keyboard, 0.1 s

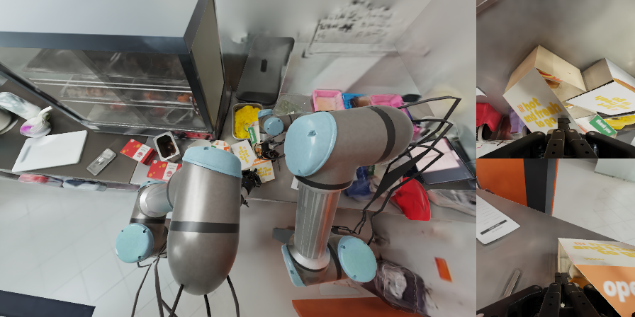R 159 824 298, 13 74 -66, -94 -11 -31, 3. L 69 751 250, 44 54 72, -85 0 53, 1. Camera 866, -3 92 40, 100 3 0

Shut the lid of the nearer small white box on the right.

R> a1 r12 w13 z34 L> f1 w1 x1
